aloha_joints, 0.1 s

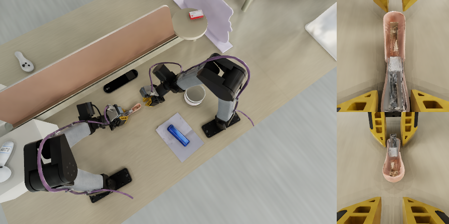R joints 28 109 45 12 -52 -42, 276 -19 33, -2 87 -49, 100 0 -4, 17. L joints -13 107 42 -4 55 65, 276 108 12, 1 -84 -54, -100 -2 1, 28. Camera 2 3 800, 22 -12 -97, -47 -88 1
[-0.226, 1.866, 0.731, -0.078, 0.959, 1.130, 0.30, 0.481, 1.897, 0.790, 0.217, -0.899, -0.726, 0.18]

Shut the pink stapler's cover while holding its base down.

[-0.226, 1.866, 0.731, -0.077, 0.958, 1.130, 0.21, 0.477, 1.887, 0.784, 0.244, -0.918, -0.728, 0.09]
